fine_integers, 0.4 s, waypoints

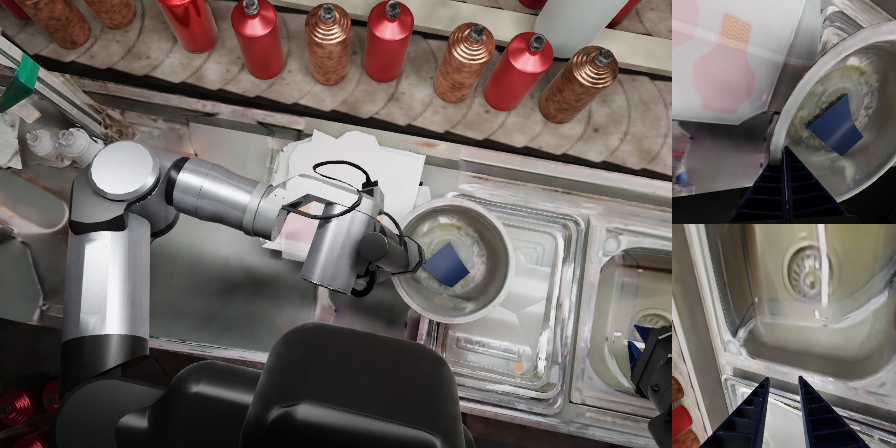R 248 -505 94, 48 -11 -87, -87 3 -49, 30. L 275 -78 147, 10 -34 -94, 30 -89 35, 4. Camera 142 1 1076, 20 4 -98, 20 -98 0
24817,-50503,9383,-19131,20300,-6050,2994,27517,-7829,14727,27475,4495,654,366

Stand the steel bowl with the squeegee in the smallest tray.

24806,-50494,9385,-19128,20316,-6036,2980,27075,-18062,13895,27662,2212,359,0
